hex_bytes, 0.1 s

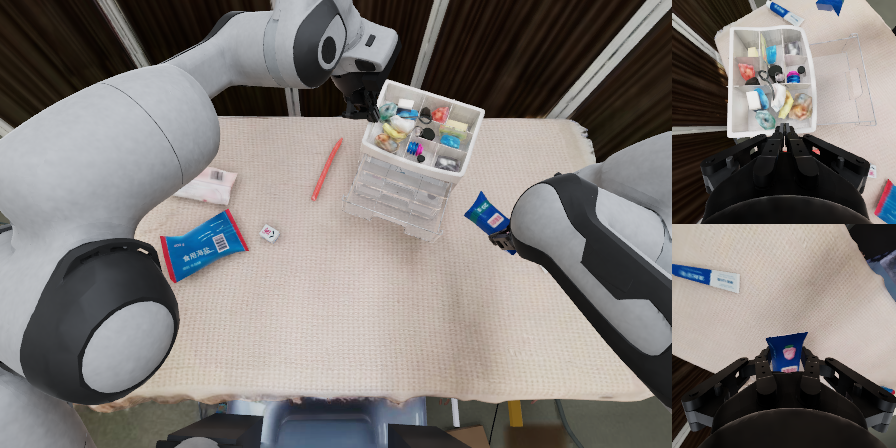R 325 612 223, -13 98 13, -79 -2 -62, 45. L 86 597 464, 39 92 -4, -42 14 -90, 1. Camera 842, 2 93 36, 100 -2 0

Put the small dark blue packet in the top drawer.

7428517CE82A827732F23800800800800800800FFF
